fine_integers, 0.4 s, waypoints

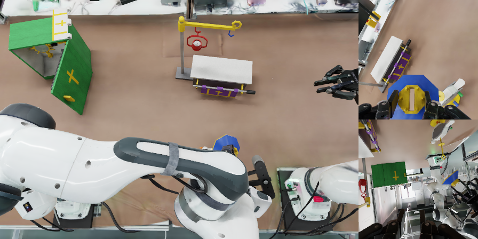R 306 -446 371, -10 97 -21, -99 -7 14, 24. L 79 -131 339, 66 -19 -73, -73 -38 -56, 42. Camera -38 26 1051, 32 2 -95, 0 -100 -2
30589,-44551,37149,-13685,14274,12654,2391,7892,-13102,33920,-22035,15800,-10106,4192

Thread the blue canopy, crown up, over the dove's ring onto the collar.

30592,-44538,37156,-13688,14277,12658,2353,5151,-10481,33282,-25770,12542,-9982,201
